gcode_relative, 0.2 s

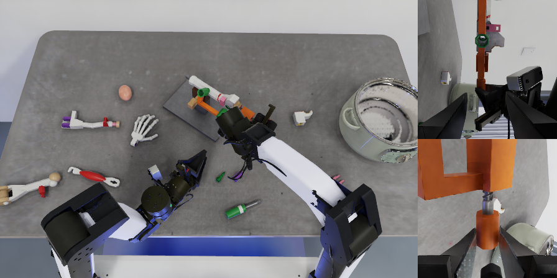R 408 -171 145, 59 -44 -67, 55 -39 74, 21. L 317 4 145, 79 -61 2, 1 4 100, 38. Camera -1 4 928, 43 -2 -90, 0 -100 2

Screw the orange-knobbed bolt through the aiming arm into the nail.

T1 G91 G1 X3.8 Y5.2 Z0.0 A0.1 B0.0 C-0.1 S0.0
T2 G91 G1 X0.0 Y0.0 Z0.0 A0.0 B0.0 C0.0 S39.0
